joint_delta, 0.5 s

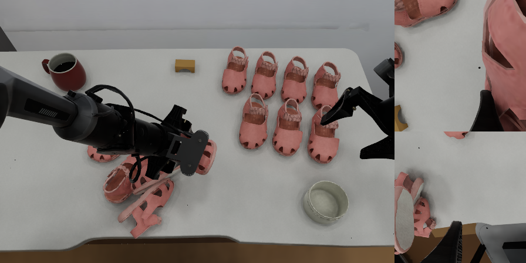R joints -14 95 -45 37 53 -11, 270 -256 225, 10 47 -88, -45 -77 -46, 95. L joints -35 115 -45 54 -8 28, 301 47 139, 32 -40 -86, -78 41 -48, 56. Camera -8 24 712, 52 -1 -86, -3 -100 0

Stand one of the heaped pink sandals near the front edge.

R500500500500500500501 L369568371436683673460
